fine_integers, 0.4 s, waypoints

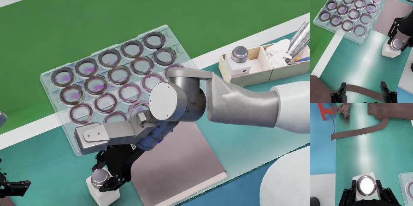R 391 135 99, 3 62 -79, 100 -6 0, 39. L 435 293 184, 27 -51 -82, -89 -46 0, 70. Camera 12 196 996, 47 -23 -85, -43 -90 0
39076,13490,9905,-18959,-17873,-6562,3940,43549,29251,18424,23382,-14144,7367,7020

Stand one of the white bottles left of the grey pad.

39033,13517,9893,-18917,-17910,-6552,3609,43543,29245,18412,23365,-14128,7386,7020
